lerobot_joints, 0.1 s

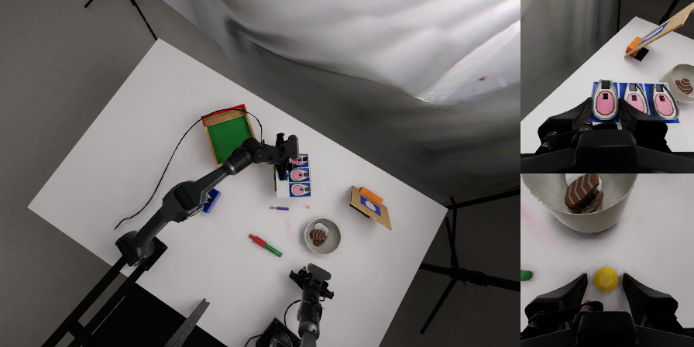R joints 3 90 -18 -8 -3 7, 253 -276 19, 42 5 -91, 9 -100 -2, 59. L joints -15 148 -140 -28 55 42, 558 0 140, 39 -56 -73, -82 -58 0, 42. Camera 276 -30 1187, 16 10 -98, 54 -84 0
{"right_j1.pos": 3.3, "right_j2.pos": 89.9, "right_j3.pos": -18.2, "right_j4.pos": -8.1, "right_j5.pos": -3.2, "right_j6.pos": 7.3, "right_grip.pos": 59, "left_j1.pos": -14.6, "left_j2.pos": 147.8, "left_j3.pos": -140.2, "left_j4.pos": -27.9, "left_j5.pos": 54.8, "left_j6.pos": 42.5, "left_grip.pos": 42}

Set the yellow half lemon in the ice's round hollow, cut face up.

{"right_j1.pos": 3.9, "right_j2.pos": 90.4, "right_j3.pos": -18.1, "right_j4.pos": 8.0, "right_j5.pos": -4.2, "right_j6.pos": -8.1, "right_grip.pos": 60, "left_j1.pos": -14.6, "left_j2.pos": 147.8, "left_j3.pos": -140.1, "left_j4.pos": -28.0, "left_j5.pos": 54.6, "left_j6.pos": 42.7, "left_grip.pos": 37}
